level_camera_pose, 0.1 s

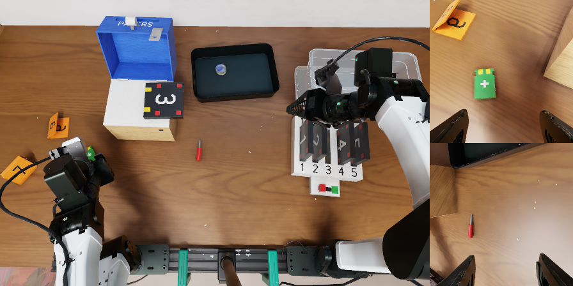R 202 611 288, -59 76 26, 79 62 -1, 45. L -323 686 183, -29 67 68, 91 -1 41, 54. Camera 786, 0 95 32, 100 0 0
R551653322441576526579562499045 L419671296471567568591499541054

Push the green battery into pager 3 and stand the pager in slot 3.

R539655323426564520565576496045 L415681291464567565587500549054
